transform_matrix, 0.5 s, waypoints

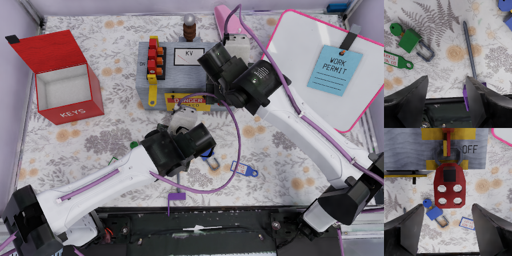R 331 -73 220, 54 -2 -84, -4 -100 0, 61. L 193 83 135, 44 6 -90, -24 -95 -18, 45. Camera 22 27 893, 31 -1 -95, -3 -100 0
right matrix: 0.838 -0.035 0.544 0.331 -0.028 -0.999 -0.021 -0.073 0.545 0.003 -0.839 0.220; gripper: 0.061
left matrix: 0.869 -0.238 0.435 0.193 -0.291 -0.955 0.060 0.083 0.401 -0.178 -0.898 0.135; gripper: 0.045

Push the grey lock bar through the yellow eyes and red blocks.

right matrix: 0.839 -0.035 0.543 0.331 -0.027 -0.999 -0.022 -0.073 0.544 0.004 -0.839 0.220
left matrix: 0.815 0.002 0.579 0.142 -0.013 -1.000 0.021 0.066 0.579 -0.025 -0.815 0.086
